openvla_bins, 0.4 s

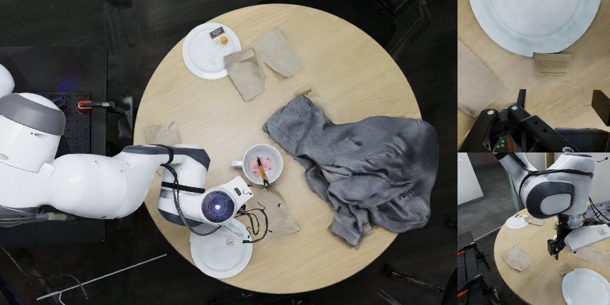R -26 150 1284, -1 10 99, -98 -18 1, 79. Camera 1381, 0 -12 -99

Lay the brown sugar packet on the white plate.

126 131 142 128 128 128 229
